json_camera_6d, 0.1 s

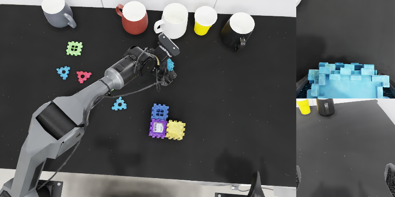R 301 191 566, 19 -72 67, 97 22 -5, 100. L 55 -106 850, 37 -3 93, 62 75 -22, 76. Camera 798, 0 -28 -96
{"right": {"position": [0.301, 0.191, 0.566], "rotation": [0.113, -0.661, -0.742, 0.975, 0.218, -0.046], "gripper": 0.100}, "left": {"position": [0.055, -0.106, 0.850], "rotation": [0.693, -0.658, -0.295, 0.620, 0.753, -0.220], "gripper": 0.076}}

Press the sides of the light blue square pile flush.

{"right": {"position": [0.301, 0.191, 0.566], "rotation": [0.113, -0.661, -0.742, 0.975, 0.218, -0.046], "gripper": 0.100}, "left": {"position": [0.058, -0.108, 0.848], "rotation": [0.693, -0.652, -0.307, 0.615, 0.757, -0.220], "gripper": 0.042}}
